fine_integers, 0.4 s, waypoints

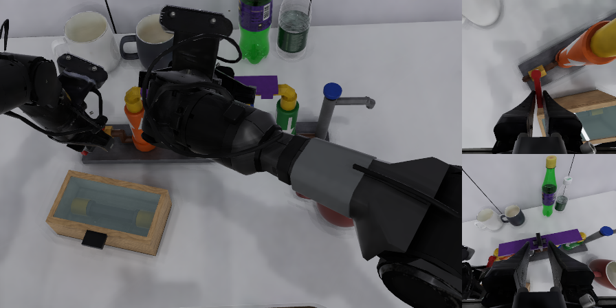R 392 40 216, 73 -5 -68, -13 -99 -6, 31. L 374 243 78, 19 -4 -98, -43 -90 -5, 13. Camera -23 -13 719, 50 3 -86, 2 -100 -2
39223,3992,21636,-28624,2243,-12585,3134,37411,24276,7791,-30445,6953,-3126,1270

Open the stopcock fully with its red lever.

39228,3999,21649,-28619,2244,-12588,3216,38185,25826,7673,-28851,11714,-2843,1262
